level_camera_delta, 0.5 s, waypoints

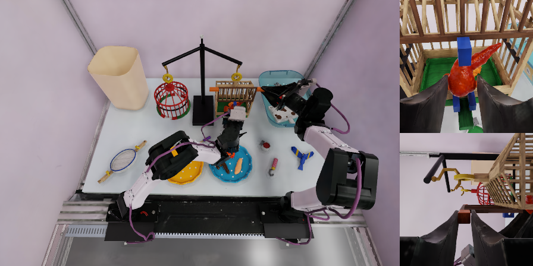R 233 557 523, -62 -2 79, 0 100 2, 14. L 126 683 520, 14 -14 98, 99 1 -14, 34. Camera 849, -2 86 51, 100 3 0

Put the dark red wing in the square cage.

R500500500500500500486 L512506535499503500466
